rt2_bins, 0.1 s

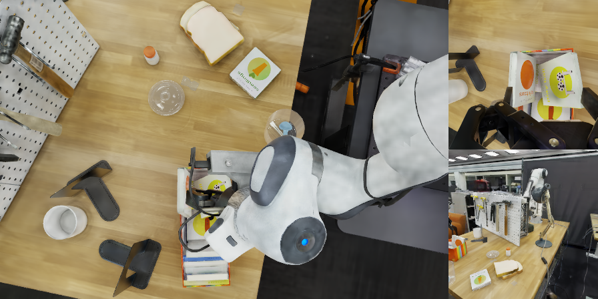R 486 276 174, 42 -14 -90, -90 -20 -39, 88. Camera 455 297 1063, 3 -13 -99, -98 -21 0

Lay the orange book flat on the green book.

0 135 128 126 132 140 129 0
